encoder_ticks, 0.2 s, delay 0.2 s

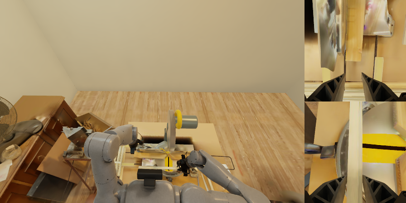R joints 15 7 -39 -135 21 27 55, 214 -190 144, 0 42 -91, 100 0 0, 18. L joints -66 -91 80 -120 -97 9 -34, 324 146 227, 2 -1 -100, -100 -3 -2, 20. Camera -80 -26 1239, 66 4 -75, 3 -100 -2
2223,2130,1608,511,2289,2360,2679,18,1302,1017,2959,678,945,2147,1666,20

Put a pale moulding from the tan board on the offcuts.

2223,2129,1608,511,2290,2360,2678,0,1403,992,2754,666,791,2287,1839,20
